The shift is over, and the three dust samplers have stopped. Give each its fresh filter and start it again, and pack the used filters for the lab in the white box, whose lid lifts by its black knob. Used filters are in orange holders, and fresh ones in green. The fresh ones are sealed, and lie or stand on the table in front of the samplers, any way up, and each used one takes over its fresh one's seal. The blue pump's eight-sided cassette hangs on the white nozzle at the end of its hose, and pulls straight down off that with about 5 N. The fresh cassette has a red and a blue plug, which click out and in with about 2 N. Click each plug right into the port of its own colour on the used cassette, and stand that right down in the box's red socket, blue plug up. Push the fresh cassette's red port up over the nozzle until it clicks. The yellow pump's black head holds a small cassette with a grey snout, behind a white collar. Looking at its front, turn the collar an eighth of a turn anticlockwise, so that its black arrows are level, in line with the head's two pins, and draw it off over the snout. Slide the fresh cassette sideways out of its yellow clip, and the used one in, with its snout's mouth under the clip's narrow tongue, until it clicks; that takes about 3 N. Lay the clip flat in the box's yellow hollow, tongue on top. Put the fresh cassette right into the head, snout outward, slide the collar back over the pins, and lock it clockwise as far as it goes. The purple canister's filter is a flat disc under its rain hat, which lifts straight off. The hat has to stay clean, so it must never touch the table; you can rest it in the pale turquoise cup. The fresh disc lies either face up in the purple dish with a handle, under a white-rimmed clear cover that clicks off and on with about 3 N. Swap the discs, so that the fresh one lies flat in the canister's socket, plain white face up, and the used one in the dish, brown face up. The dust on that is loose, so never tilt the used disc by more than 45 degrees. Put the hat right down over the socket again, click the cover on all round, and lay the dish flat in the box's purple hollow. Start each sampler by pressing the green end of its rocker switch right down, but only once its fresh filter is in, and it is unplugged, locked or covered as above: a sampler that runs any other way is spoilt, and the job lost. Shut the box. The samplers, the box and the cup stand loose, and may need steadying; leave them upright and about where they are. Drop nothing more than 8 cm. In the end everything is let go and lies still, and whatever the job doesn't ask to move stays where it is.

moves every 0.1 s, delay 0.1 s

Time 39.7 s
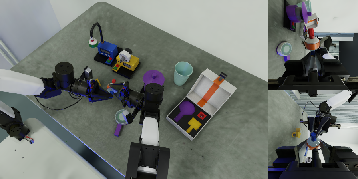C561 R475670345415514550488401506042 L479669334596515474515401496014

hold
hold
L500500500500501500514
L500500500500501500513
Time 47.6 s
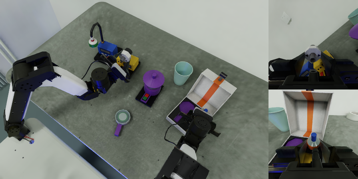C561 R575700330551545573582500443042 L490676391550499587562571465052

L500501500489501480490
L500501500485501474490
L500501500484501473490
L500501500484501472490
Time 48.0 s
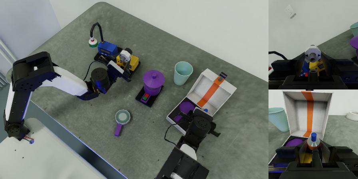C561 R575700330551545573582500442042 L490676391550499587576548457052

L500501500484501472490
L500501500484501473490
L500501500484501473490
L500501500490501483490
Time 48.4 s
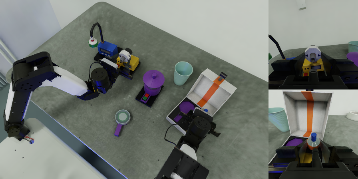C561 R575700330551545573582500443042 L490676391549499587587510451052

L500501500496501493490
L498501496
L496501492500501502490
L494501490
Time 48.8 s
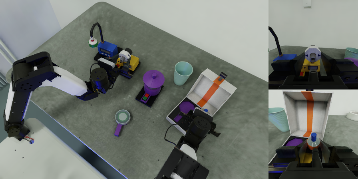C561 R575700330551545573582500443042 L490676391550499586586498450052

L493502489501499503490
L491501485
L489501481
L486501480500499503490
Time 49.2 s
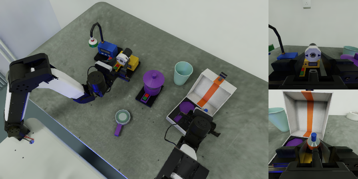C561 R575700330551545573582500443042 L487676386550500586586499450052

L484499480
L471502489495500513490
L460506498490501525490
L447515504481501534490
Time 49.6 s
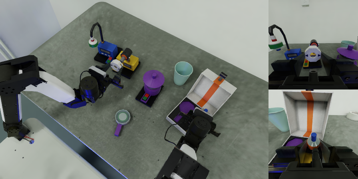C561 R575700330551545573582500443042 L479677380551509586586507449052

L439528503472502540490
L434537501463501540490
L433539499459499537490
L432540496455496530490
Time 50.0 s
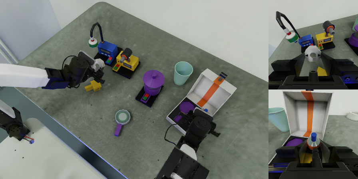C561 R575700330551545573582500443042 L457683383536558573578524442052

L433539494453494525490
L438536493453491519490
L443533492455490514490
L458529492466492509490
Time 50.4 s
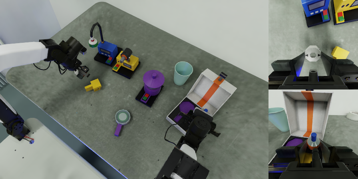C561 R575700330551545573582500443042 L433697384507596527580510440052

L472526493476495505490
L488520495488499502490
L496516497496501500490
L500508499
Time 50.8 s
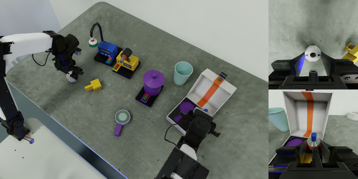C561 R575700330551545573582500443042 L423707383500600499584500446052

L500502500
L500501500500501500521
L500501500500501500521
L500501499500501501513
